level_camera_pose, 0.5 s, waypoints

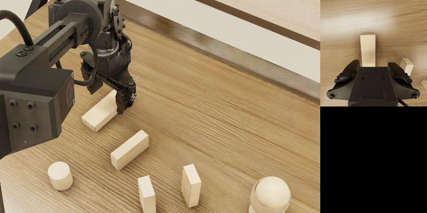R -75 527 437, 0 100 -1, 77 -1 -64, 50. Camera 576, 0 79 62, 100 0 0
R481632359500600499577499436050

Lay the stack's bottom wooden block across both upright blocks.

R480640361500600500578500437051
